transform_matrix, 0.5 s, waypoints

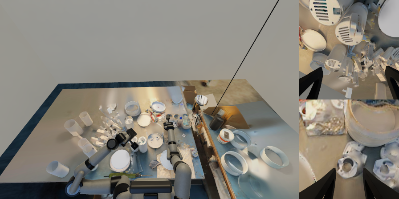R 653 -188 34, 61 3 -79, 5 -100 0, 38. L 364 175 317, 35 1 -94, -65 73 -23, 89. Camera -85 -7 1234, 69 1 -72, -1 -100 -2
right matrix: 0.793 0.052 0.607 0.653 0.044 -0.999 0.029 -0.188 0.608 0.003 -0.794 0.034; gripper: 0.038
left matrix: -0.680 -0.646 0.346 0.364 -0.686 0.727 0.009 0.175 -0.257 -0.232 -0.938 0.317; gripper: 0.089

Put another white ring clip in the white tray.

right matrix: 0.792 0.059 0.607 0.658 0.044 -0.998 0.040 -0.185 0.608 -0.005 -0.794 0.026
